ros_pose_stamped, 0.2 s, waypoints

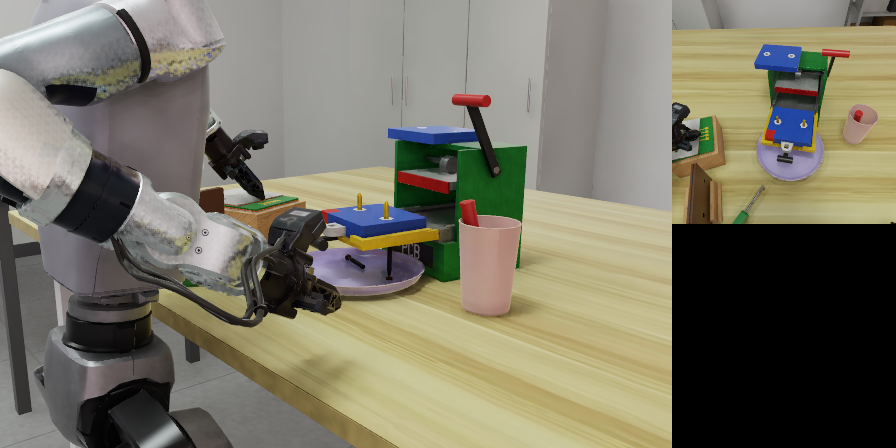R 121 -174 66, 84 24 -50, -27 96 0, 21. L 327 277 90, 61 -13 -78, 30 95 8, 20. Camera -265 -676 291, 61 76 -22, 78 -62 0
right_pose: {position: {x: 0.1209, y: -0.1739, z: 0.0660}, orientation: {x: -0.119, y: 0.857, z: 0.068, w: 0.497}}
right_gripper: {position: 0.0206}
left_pose: {position: {x: 0.3266, y: 0.2767, z: 0.0897}, orientation: {x: 0.154, y: 0.931, z: -0.014, w: 0.332}}
left_gripper: {position: 0.0195}

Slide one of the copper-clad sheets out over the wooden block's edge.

right_pose: {position: {x: 0.1209, y: -0.1741, z: 0.0659}, orientation: {x: -0.119, y: 0.857, z: 0.068, w: 0.497}}
right_gripper: {position: 0.0197}
left_pose: {position: {x: 0.3232, y: 0.2784, z: 0.0926}, orientation: {x: 0.150, y: 0.935, z: -0.005, w: 0.321}}
left_gripper: {position: 0.0205}
